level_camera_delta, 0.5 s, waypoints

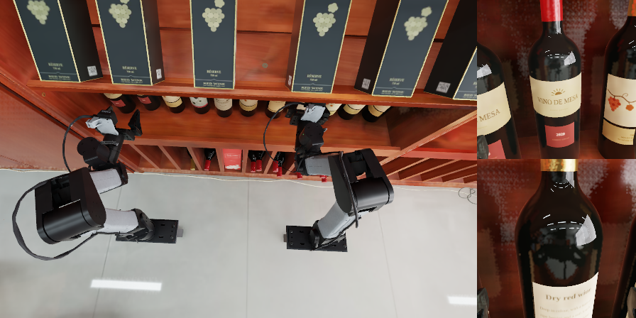R 255 675 459, 18 -1 98, 98 1 -18, 92. L -382 662 401, 13 0 99, 99 0 -13, 90. Camera 837, 1 94 33, 100 -1 0

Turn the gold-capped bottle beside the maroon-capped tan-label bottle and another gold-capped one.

R515503563498499500499 L500501500500500500500
